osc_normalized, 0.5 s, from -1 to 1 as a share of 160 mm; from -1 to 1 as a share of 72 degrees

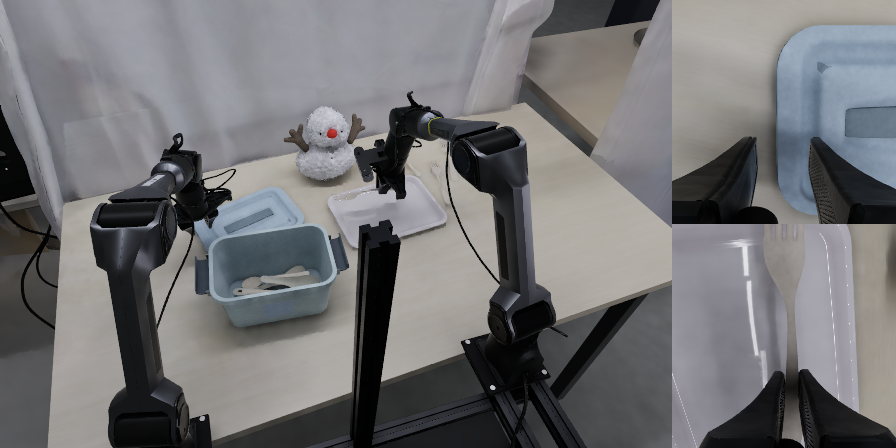R 459 -230 77, 21 10 -97, 98 -2 21, 9. L 465 206 70, 24 4 -97, 26 -97 2, 34. Camera -323 118 838, 66 -20 -72, -29 -96 0

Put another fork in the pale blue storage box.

[-0.400, 0.605, 0.378, 0.080, 0.026, -0.073, 1.00, 0.000, 0.000, 0.000, 0.000, 0.000, 0.000, 0.30]
